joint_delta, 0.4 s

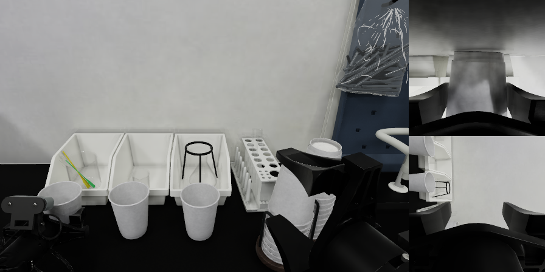R joints 40 68 -36 39 -32 58, 327 -112 305, 93 36 0, 0 -1 100, 84. L joints -2 132 -68 1 -46 1, 582 281 54, 98 -4 -21, 5 100 2, 74. Camera 96 -13 488, 90 -4 -44, -4 -100 2

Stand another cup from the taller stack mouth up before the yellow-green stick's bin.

R500500500500500500501 L502504498489502499497
